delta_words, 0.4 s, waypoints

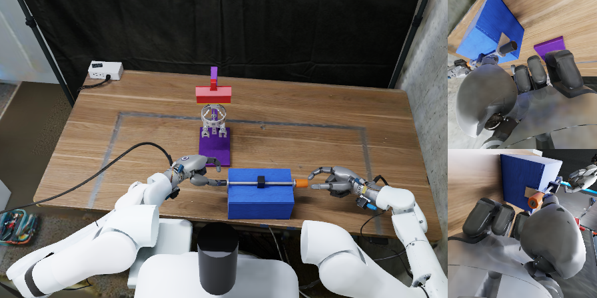R 312 1142 696, -99 13 -2, -5 -51 -86, 44, tips 7 -133 240, 12 -191 244, 17 -136 140, 37 -141 133, 51 -143 120. L -9 1112 700, 63 78 1, -2 0 100, 35, tips -39 141 238, -37 185 239, -8 145 143, 13 145 141, 30 153 122. Camera 1292, 1 81 59, 100 -1 0

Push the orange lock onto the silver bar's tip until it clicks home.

R right 19 up 10 away 2 tipaway 0 open 2t500500500i500500500m500500500 L left 15 up 19 away 4 tipleft 1 open 2t500500500i500500500r500500500
